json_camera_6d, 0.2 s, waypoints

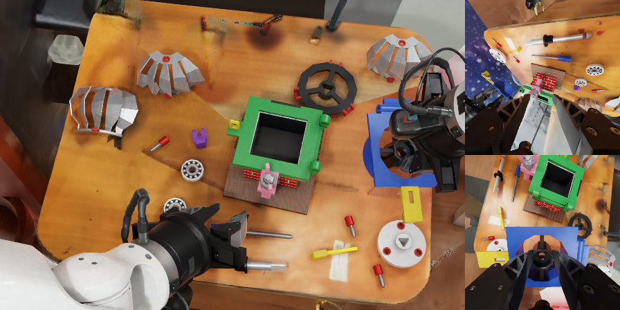R 231 -6 871, -27 24 93, -6 -97 24, 34. L -7 73 830, 49 -30 82, -87 -16 46, 41. Camera 924, 0 -39 -92
{"right": {"position": [0.231, -0.006, 0.871], "rotation": [-0.961, -0.012, -0.276, -0.056, -0.970, 0.236], "gripper": 0.034}, "left": {"position": [-0.007, 0.073, 0.830], "rotation": [0.012, 0.940, 0.340, -0.873, -0.156, 0.463], "gripper": 0.041}}

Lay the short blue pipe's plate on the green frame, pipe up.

{"right": {"position": [0.226, -0.001, 0.858], "rotation": [-0.948, -0.013, -0.318, -0.057, -0.976, 0.208], "gripper": 0.000}, "left": {"position": [-0.008, 0.073, 0.827], "rotation": [0.023, 0.952, 0.307, -0.853, -0.141, 0.502], "gripper": 0.042}}
